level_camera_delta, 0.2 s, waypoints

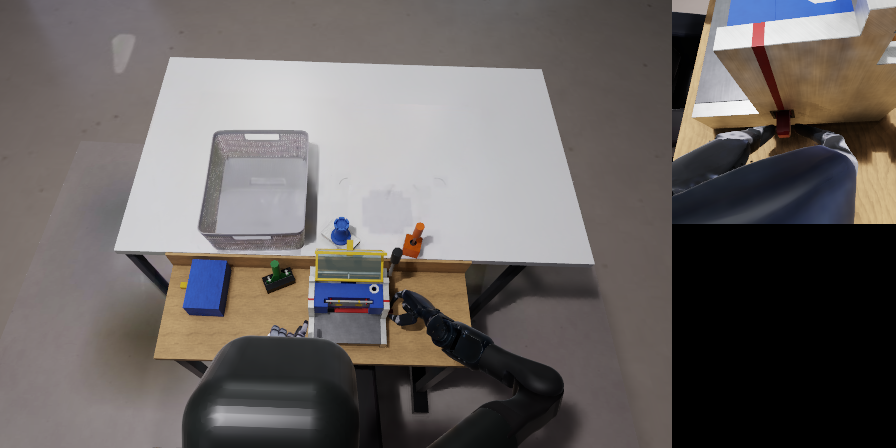R 174 1183 368, -73 68 -6, 3 12 99, 19, tips -18 99 165, -18 136 178, -22 93 113, -40 97 114, -58 100 109. L -56 1061 292, 38 30 87, 39 -91 14, 25, tips -11 110 155, -12 160 164, 3 107 105, 22 112 108, 41 115 108. Camera 1141, 2 88 48, 100 -2 0

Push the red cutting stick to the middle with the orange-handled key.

R510490501500500500506t500500500i500500500 L500500500500500500506t500500500i500499500
